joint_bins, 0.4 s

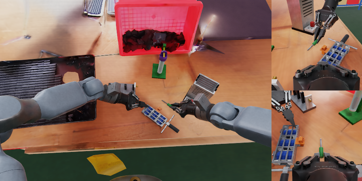R joints 41 29 -114 103 79 -3 -4, 480 -207 12, 43 48 -76, 74 -67 0, 11. L joints -23 -62 92 -73 -67 -11 39, 478 -82 28, -9 -82 -57, -99 12 -1, 0. Camera 155 0 901, 43 -3 -90, -5 -100 1

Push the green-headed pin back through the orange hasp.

143 116 127 140 125 116 126 0 128 128 128 128 128 128 128 0
